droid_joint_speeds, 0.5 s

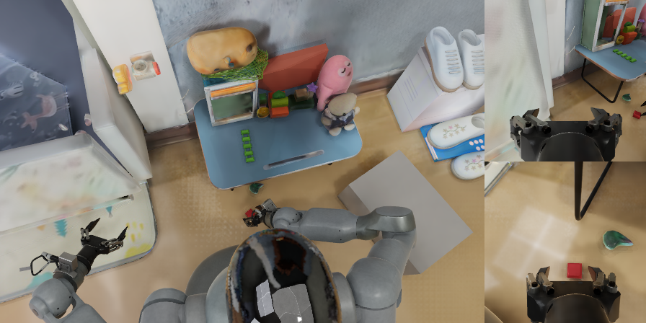R joints -24 55 -64 90 75 -20 26, 345 -5 68, 31 39 -86, 60 -79 -14, 73. L joints 96 -71 -90 -114 -5 28 75, 296 455 390, 74 -30 -60, -38 -93 0, 97. Camera 50 41 1545, 34 -2 -94, -10 -99 -1

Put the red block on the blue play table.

[0.00, 0.14, -0.10, -0.35, -0.18, 0.18, -0.30, 0.65, 0.00, 0.00, 0.00, 0.00, 0.00, 0.00, 0.00, 0.00]
